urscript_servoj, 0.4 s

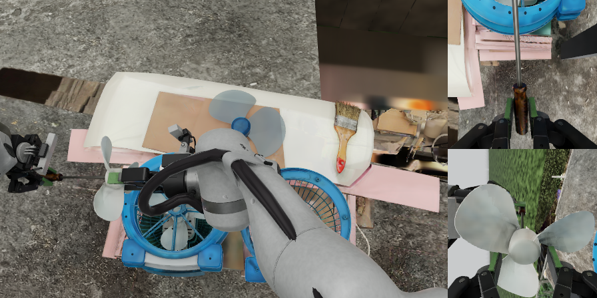R joints 48 5 -6 -131 109 130 -53, 375 251 332, -2 95 -30, 15 -29 -94, 59. L joints 17 -14 12 -140 -14 117 128, 383 431 284, 0 -30 -95, -100 0 0, 19. Camera 78 -7 1261, 39 5 -92, 12 -99 0
servoj([0.8448, 0.0855, -0.1091, -2.2933, 1.9088, 2.2717, -0.9177]) # right
rq_move(79) # right
servoj([0.2956, -0.2530, 0.2115, -2.4458, -0.2496, 2.0373, 2.2334]) # left
rq_move(198) # left

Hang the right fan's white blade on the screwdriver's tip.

servoj([0.8230, 0.0179, -0.1269, -2.3587, 1.8642, 2.2467, -0.9061]) # right
rq_move(80) # right
rq_move(254) # left
